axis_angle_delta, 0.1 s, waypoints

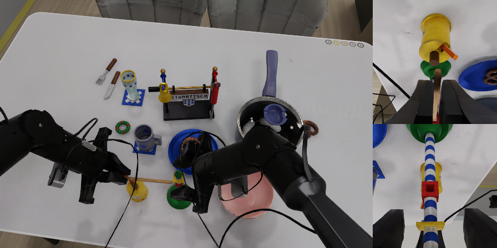R 298 5 142, -5 64 -76, -100 -6 2, 51. L 293 130 122, 4 -51 -86, 100 5 2, 5. Camera 116 -37 698, 49 7 -87, 14 -99 0

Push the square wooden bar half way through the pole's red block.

right position: 0.1 0.3 0.0; rotation: 0.13 -0.98 0.14 1.3; gripper: 5.0
left position: 0.1 0.0 0.1; rotation: 0.15 0.10 0.98 0.7; gripper: 0.0
